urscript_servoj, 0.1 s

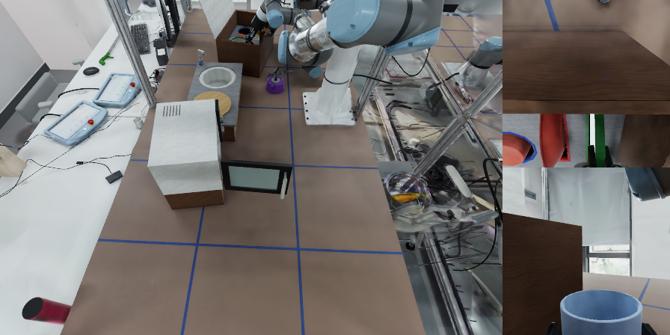R joints -7 -76 100 -163 67 183, 192 -517 74, 49 -87 0, -87 -49 0, 87. L joints -16 -186 -32 -109 -73 -244, 458 -356 192, 48 -12 -87, 23 97 0, 10. Camera 380 1125 1014, 2 -57 -82, -100 -4 0
servoj([-0.1188, -1.3185, 1.7469, -2.8470, 1.1664, 3.2023]) # right
rq_move(1) # right
servoj([-0.2835, -3.2452, -0.5631, -1.9003, -1.2823, -4.2582]) # left
rq_move(225) # left

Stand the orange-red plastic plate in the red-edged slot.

servoj([-0.2801, -3.2587, -0.5063, -1.9473, -1.2792, -4.2603]) # left
rq_move(254) # left
